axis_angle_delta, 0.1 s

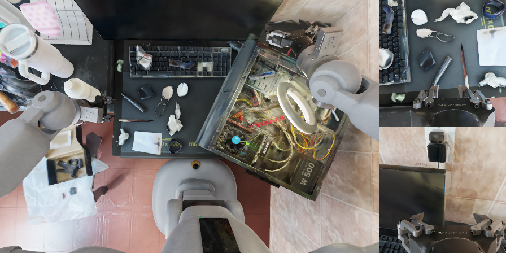R 657 -221 312, 80 12 -59, 16 -99 1, 102. L 407 335 115, 18 -26 -95, -97 10 -21, 42. Camera 295 74 971, 5 -2 -100, 2 -100 2

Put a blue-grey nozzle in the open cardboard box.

left position: 1.0 -0.5 -1.5; rotation: 0.53 0.20 -0.82 10.3; gripper: 4.2
